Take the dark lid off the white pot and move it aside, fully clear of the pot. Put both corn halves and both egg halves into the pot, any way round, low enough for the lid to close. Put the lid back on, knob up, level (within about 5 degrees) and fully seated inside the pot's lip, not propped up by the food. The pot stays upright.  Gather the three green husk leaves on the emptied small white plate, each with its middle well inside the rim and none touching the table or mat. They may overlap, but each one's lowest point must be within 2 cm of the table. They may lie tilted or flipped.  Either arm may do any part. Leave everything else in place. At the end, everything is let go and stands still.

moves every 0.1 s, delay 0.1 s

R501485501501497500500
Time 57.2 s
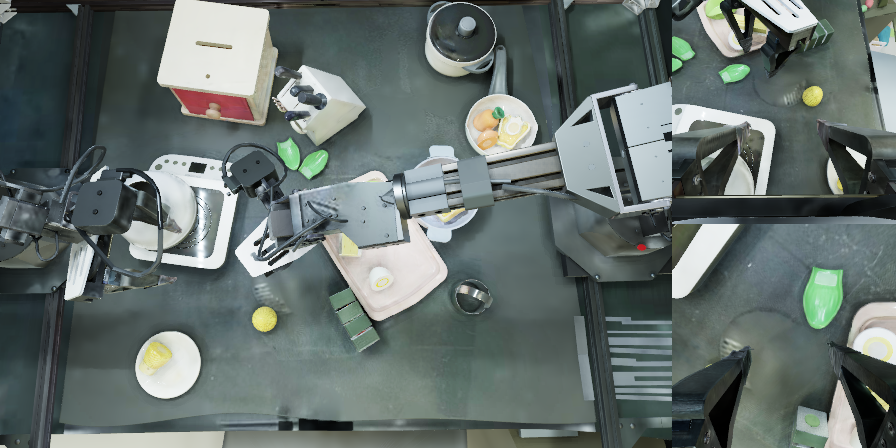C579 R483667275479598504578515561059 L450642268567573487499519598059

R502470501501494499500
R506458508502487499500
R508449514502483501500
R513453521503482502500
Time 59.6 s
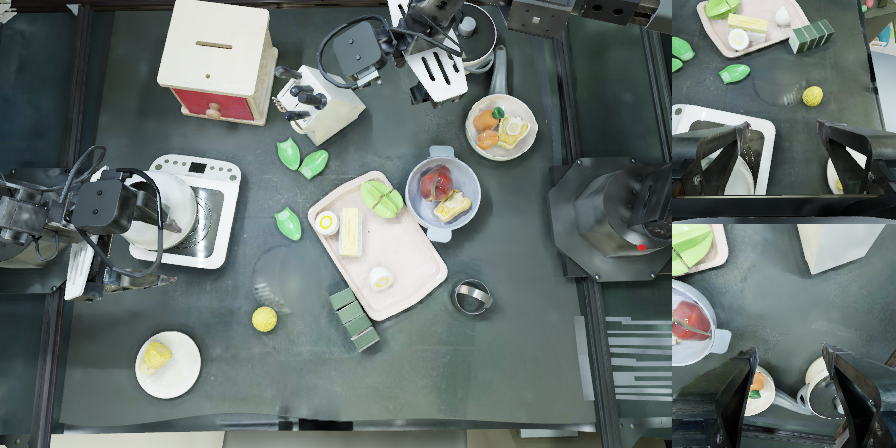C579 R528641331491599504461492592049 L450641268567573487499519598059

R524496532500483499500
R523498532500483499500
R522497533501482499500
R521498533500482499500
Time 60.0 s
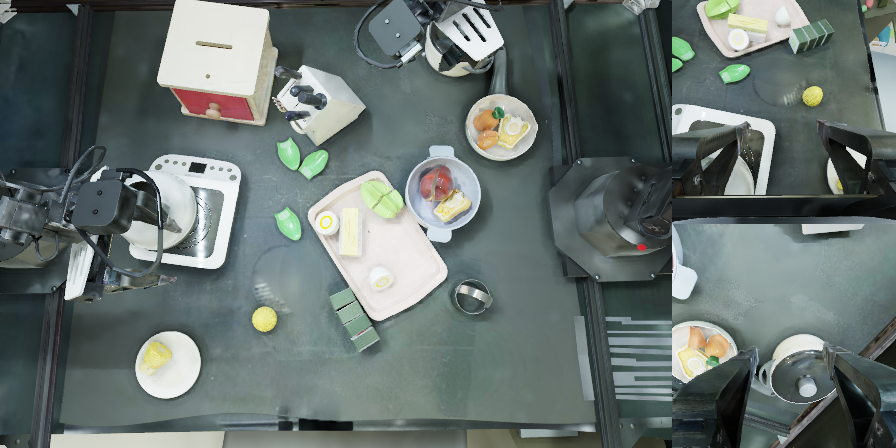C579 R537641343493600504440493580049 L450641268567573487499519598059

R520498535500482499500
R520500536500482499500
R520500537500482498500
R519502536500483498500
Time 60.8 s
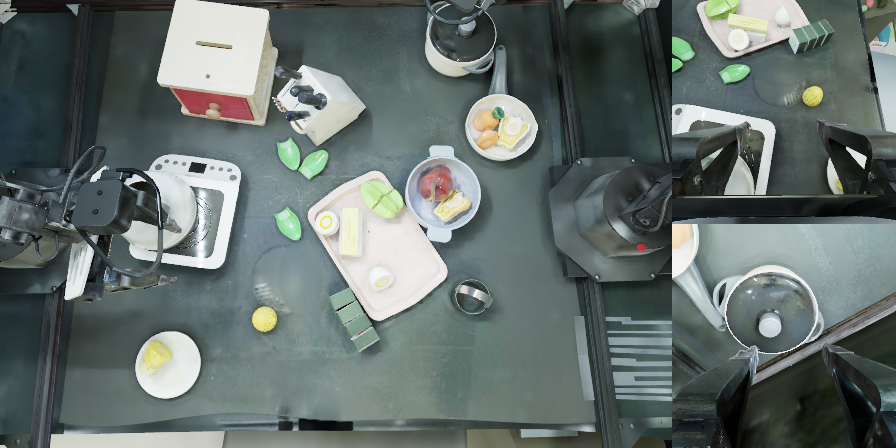C579 R551642365497600503413496548049 L450641268567573487499519598059

R509508519499487499500
R507505514500493500500
R503506510500495500500
R501509507500494500500
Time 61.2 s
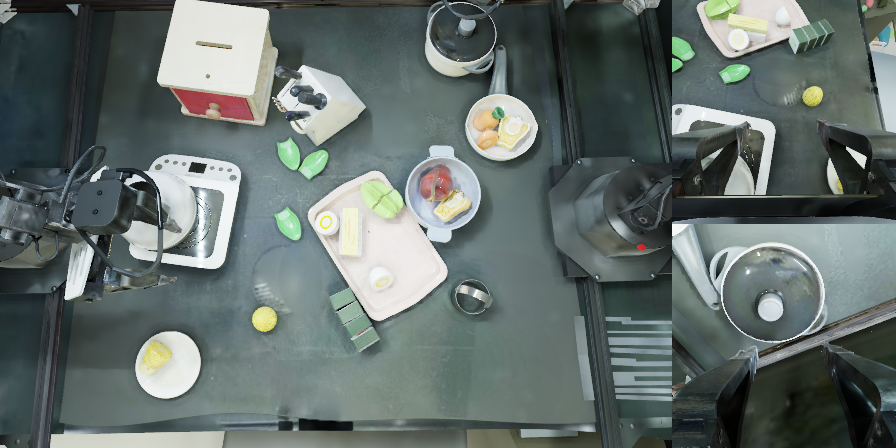C579 R553644370498600503407497537049 L450641268567573487499519598059

R501510506499494500500
R503510505499495500500
R503509504499496500500
R503511503499496500500
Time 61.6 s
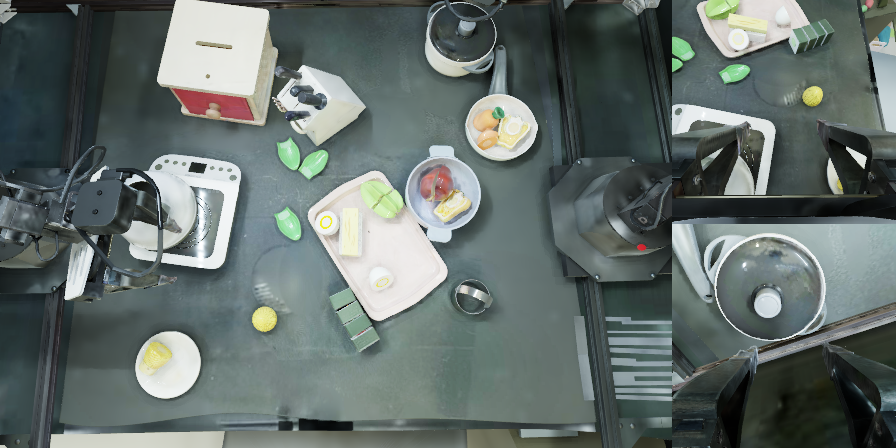C579 R553647372498600503405497530049 L450641268567573487499519598059

R504511503499496500500
R503510503499496499500
R503507502
R502505500
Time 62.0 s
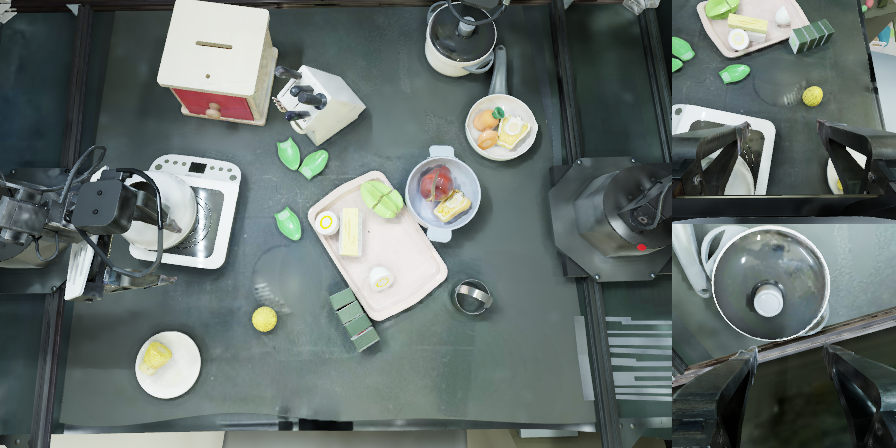C579 R554649373498600504403497526049 L450641268567573487499519598059

R502503499
R502503499
R501503499
R501503500
R501503500
R501503499
R501503499
R501503499
R501502499
R502503500
R501502499
R502502500
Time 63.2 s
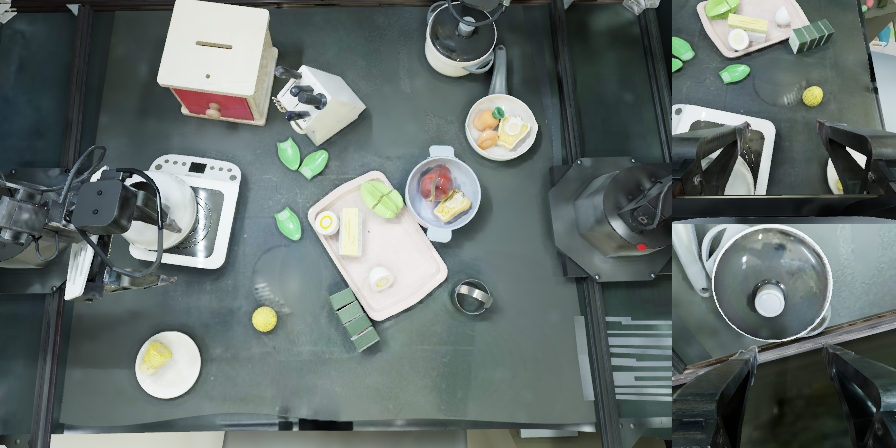C579 R554650373499600503403498525049 L450641268567573487499519598059

R501502499
R501502499
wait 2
R502505491 L498487500
R503508482498500501500 L497474500
R502509480 L498459499
R501508483 L497455499
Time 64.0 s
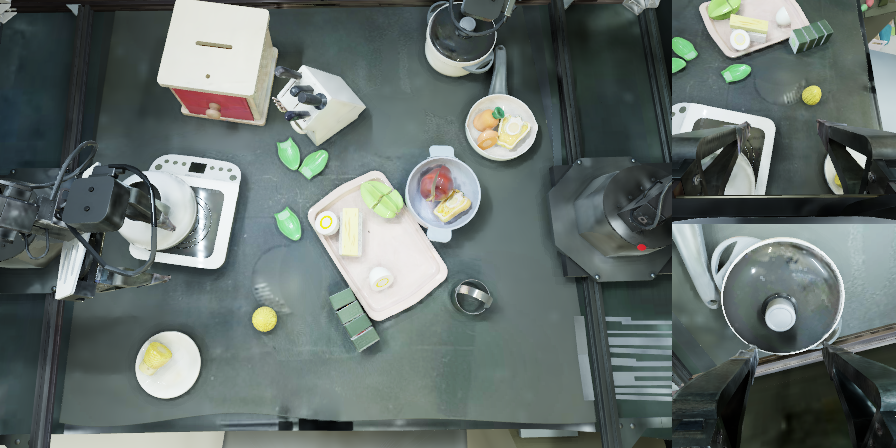C579 R556653370500600501403499525049 L449637268567574487498519598059

R498507487 L498462499
R497508491 L498462499
R496511495 L497459499
R496509497 L497463499
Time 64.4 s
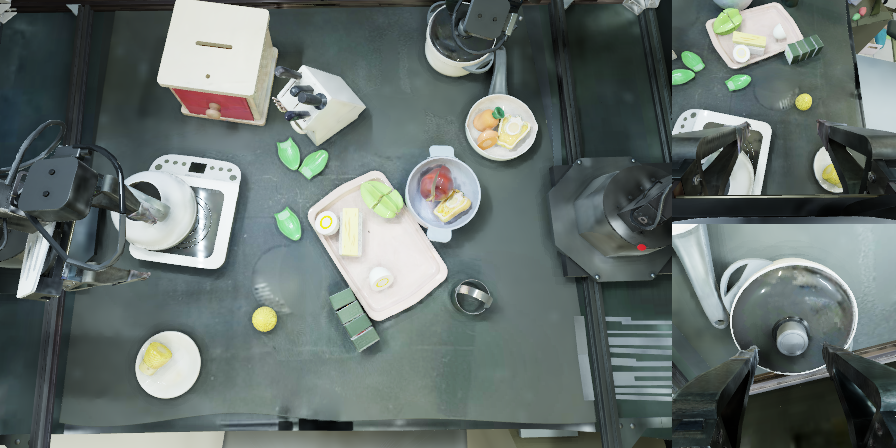C579 R557658367499600501403499525049 L448625268567574487498519598059

R496509497 L498460499
R496511497 L497458500
R497510496 L498463500
R496506496499500500463 L497462500
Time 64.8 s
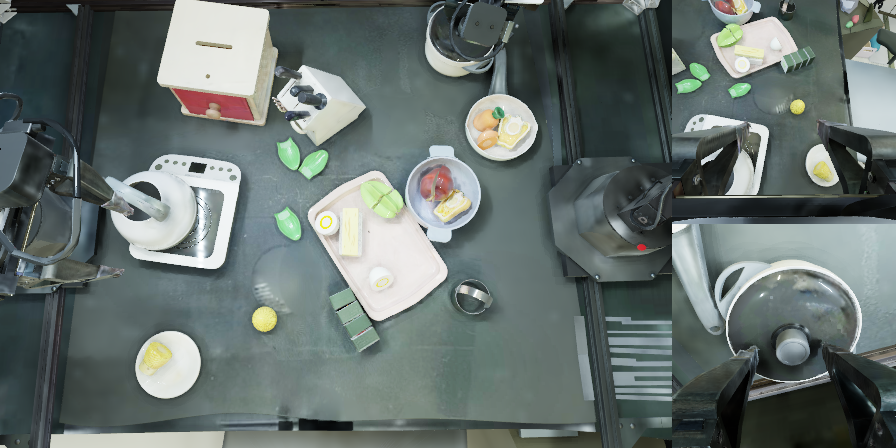C579 R557661367498600502403498525049 L446612267567573487498519598059

R496503496499500500463 L496459499
R498503496499500499476 L497465499
R495489498499499499488 L499481499
R491475499499497499488 L501491500
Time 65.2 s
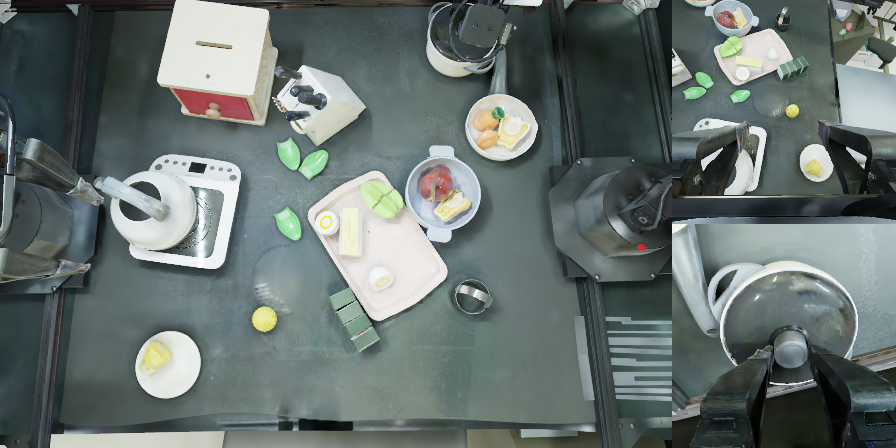C579 R557661367498600502403497525024 L445601267567573486499519598059

R489470501500497500488 L502495500
R478469502501494501490 L502496499
R468469504502492501490 L502497499
R470476502502492501490 L502496500
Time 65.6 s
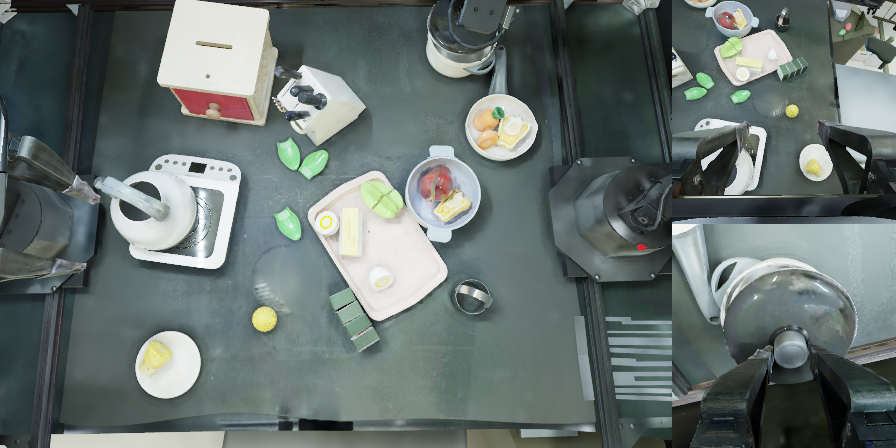C579 R553653367499600500403499523024 L445600267567573486499519598059

R467486502501494501490 L502496500
R462492503501495501490 L502496500
R457497503501495500490 L502496500
R454501502501496500490 L502497500
